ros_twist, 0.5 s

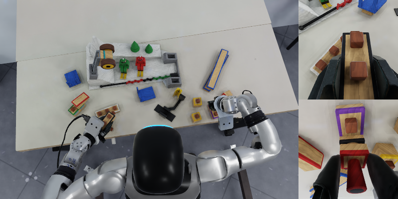R 244 -233 50, 25 3 -97, -15 99 0, 31. L 199 187 55, 70 -52 -49, -61 -79 -3, 31. Camera -32 36 1013, 31 -1 -95, -4 -100 0

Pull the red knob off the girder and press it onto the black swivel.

right_twist: {linear: {x: 0.000, y: 0.000, z: 0.000}, angular: {x: 0.00, y: 0.00, z: 0.00}}
right_gripper: {position: 0.017}
left_twist: {linear: {x: -0.006, y: 0.003, z: -0.013}, angular: {x: 0.02, y: 0.05, z: 0.01}}
left_gripper: {position: 0.018}
